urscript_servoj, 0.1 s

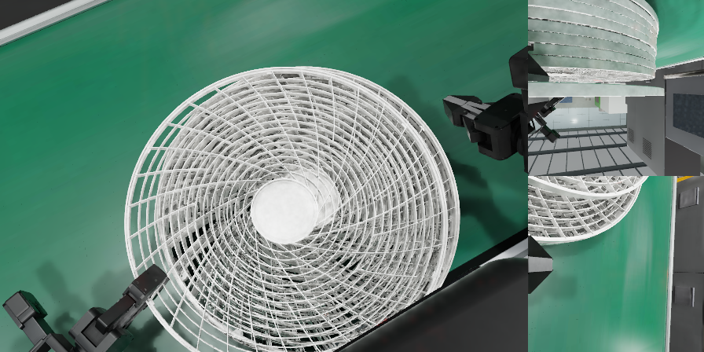R joints 75 -63 -40 -136 -71 17 -21, 342 -374 160, 77 8 -64, 10 -99 0, 0. L joints -10 67 -55 -102 122 25 -38, 323 140 141, 36 -93 0, 0 0 100, 12. Camera 167 50 836, 30 -16 -94, -47 -88 0
servoj([1.3005, -1.0916, -0.6902, -2.3752, -1.2463, 0.2889, -0.3687]) # right
rq_move(255) # right
servoj([-0.1760, 1.1651, -0.9535, -1.7734, 2.1238, 0.4442, -0.6665]) # left
rq_move(225) # left

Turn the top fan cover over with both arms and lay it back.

servoj([1.2747, -1.1286, -0.6136, -2.3540, -1.2317, 0.2430, -0.3962]) # right
servoj([-0.1933, 1.1289, -0.9609, -1.7123, 2.1015, 0.4663, -0.6893]) # left
rq_move(255) # left
